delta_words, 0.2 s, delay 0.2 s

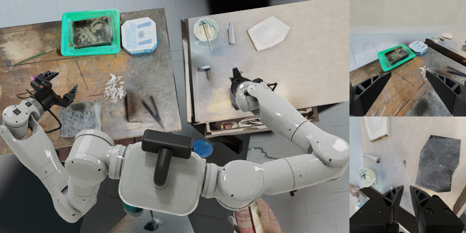R 221 1623 384, -13 91 40, 30 42 -85, 16. L -388 1509 369, 45 58 68, 84 -2 -53, 90. Camera 1691, 0 99 16, 100 0 0

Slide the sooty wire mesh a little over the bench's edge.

R right 49 down 34 away 26 tipaway 1 cw 6 tipleft 1 close 1
